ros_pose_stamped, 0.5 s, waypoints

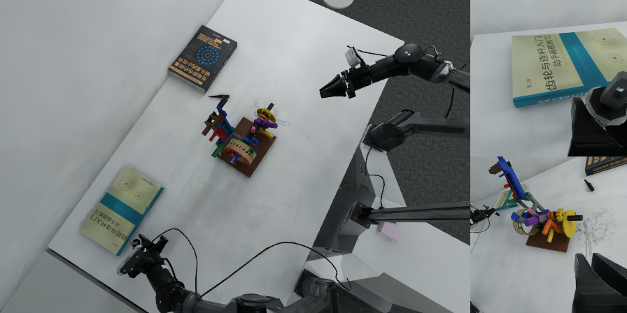R 273 -238 203, 66 54 -53, 25 -82 -52, 12. L 557 447 66, 85 -19 -49, -21 -98 1, 23. Camera 321 237 876, 13 -22 -97, -87 -49 0
right_pose: {position: {x: 0.2727, y: -0.2377, z: 0.2034}, orientation: {x: -0.874, y: -0.009, z: -0.379, w: 0.304}}
right_gripper: {position: 0.0117}
left_pose: {position: {x: 0.5570, y: 0.4467, z: 0.0659}, orientation: {x: 0.860, y: -0.089, z: 0.499, w: 0.058}}
left_gripper: {position: 0.0228}

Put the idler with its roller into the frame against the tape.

right_pose: {position: {x: 0.2449, y: -0.1577, z: 0.2046}, orientation: {x: -0.895, y: 0.111, z: -0.123, w: 0.414}}
right_gripper: {position: 0.0171}
left_pose: {position: {x: 0.5393, y: 0.3563, z: 0.1413}, orientation: {x: 0.824, y: -0.238, z: 0.507, w: 0.081}}
left_gripper: {position: 0.0116}
